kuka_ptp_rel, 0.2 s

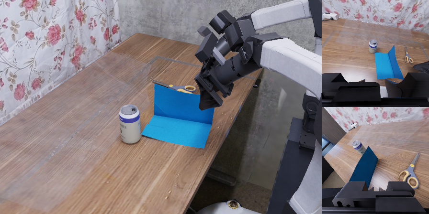R joints -12 96 69 -30 -40 -19, 388 -230 130, 55 54 -64, 45 -83 -32, 15. L joints -45 86 81 -45 -29 -39, 309 24 218, 74 -5 -67, 4 -99 12, 62. Camera 112 775 732, 33 -75 -57, -91 -41 0

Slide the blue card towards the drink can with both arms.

R: PTP_REL {A1 0.19, A2 3.98, A3 1.98, A4 -0.92, A5 -3.40, A6 -3.09}
R: GRIP(3.3)
L: PTP_REL {A1 -3.15, A2 3.97, A3 3.48, A4 -1.70, A5 -2.11, A6 -4.47}
L: GRIP(54.6)
